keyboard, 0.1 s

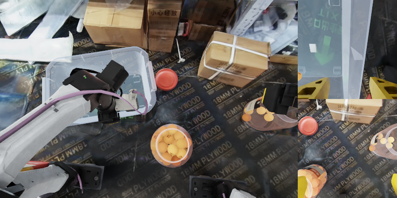R 333 363 102, 6 89 45, 99 -1 -12, 94. L -134 582 115, 1 100 -2, 21 -2 -98, 46. Camera 844, 0 96 27, 100 0 0

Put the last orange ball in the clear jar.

L> a12 f3 w7 i1 q1 j1
